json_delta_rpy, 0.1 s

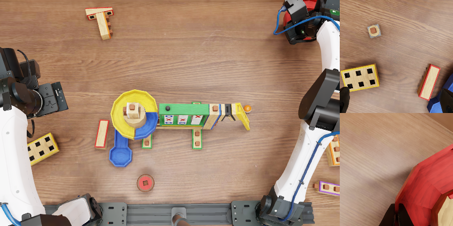R 587 -376 88, 51 10 -85, 48 -86 19, 3. L 274 345 221, 30 9 -95, 30 -95 1, 85. Camera 26 42 910, 31 -2 -95, -1 -100 2

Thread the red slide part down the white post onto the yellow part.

{"right": {"position": {"x": -4.4, "y": 12.6, "z": 1.1}, "rotation": {"roll": 0.4, "pitch": 0.2, "yaw": 1.6}, "grip": 0.00}}
